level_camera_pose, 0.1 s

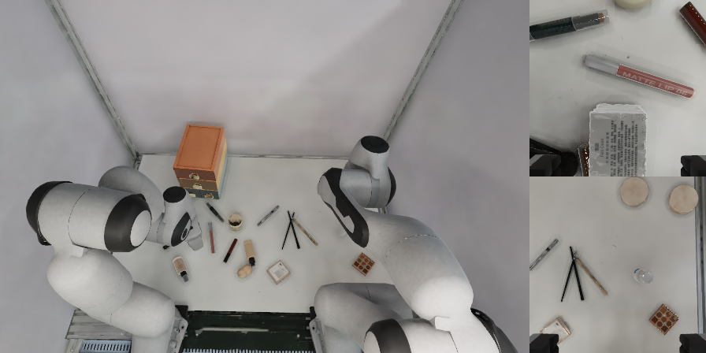R 284 853 499, -2 100 3, 100 2 -3, 78. L -260 1091 480, 0 100 0, 49 0 -87, 78. Camera 1181, 2 83 56, 100 -2 0
R571713375498600503600502497078 L435773370500600500549500413078

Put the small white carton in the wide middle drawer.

L435774371500600500548500412078
